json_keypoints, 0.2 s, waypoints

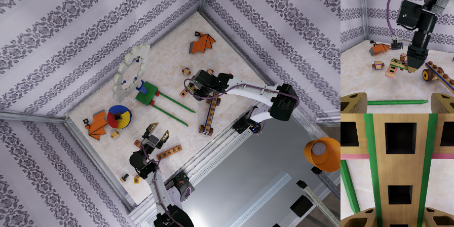R 319 -158 74, 17 23 -96, 16 -97 -21, 31. L 296 130 219, 26 -96 -3, -96 -26 5, 55. Camera 259 98 950, 9 -6 -99, -65 -76 -1
{"right": {"points": [298.7, -185.9, 189.2, 314.8, -133.5, 79.4, 322.8, -182.8, 68.9]}, "left": {"points": [264.9, 245.6, 222.2, 260.2, 120.0, 220.6, 332.3, 139.6, 216.6]}}

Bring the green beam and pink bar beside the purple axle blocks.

{"right": {"points": [315.3, -188.6, 164.5, 312.4, -177.5, 44.6, 319.3, -196.7, 44.4]}, "left": {"points": [264.8, 245.4, 222.9, 260.5, 119.7, 219.9, 333.2, 140.0, 216.3]}}
